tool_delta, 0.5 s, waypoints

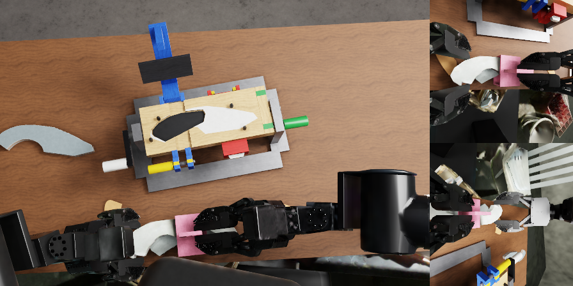R -24 967 31, -81 57 -8, -10 0 99, 7. L -141 1003 14, 51 86 6, 12 0 -99, 53. Camera 1266, 0 98 20, 100 0 0

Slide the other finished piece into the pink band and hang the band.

R500500500500500500497 L523499513500500500487
